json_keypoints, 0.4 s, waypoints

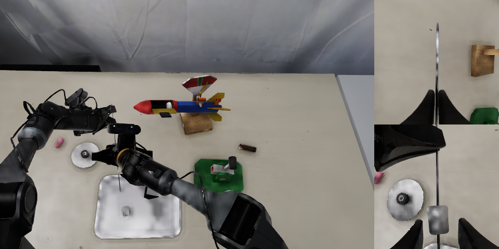R 339 161 138, 51 38 -77, 18 -92 -34, 32. L 436 190 139, 37 -54 -76, 15 -77 62, 2. Camera -4 -3 926, 48 -5 -88, -2 -100 4
{"right": {"points": [276.9, 115.8, 230.7, 334.0, 185.5, 147.3, 343.4, 137.2, 129.7]}, "left": {"points": [391.5, 255.3, 229.4, 437.1, 182.1, 145.3, 433.9, 198.6, 131.9]}}

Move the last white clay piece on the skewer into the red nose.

{"right": {"points": [285.3, 119.0, 228.0, 343.3, 189.6, 145.9, 352.6, 141.3, 127.7]}, "left": {"points": [391.5, 255.4, 229.3, 437.1, 182.8, 144.7, 434.0, 198.1, 132.3]}}
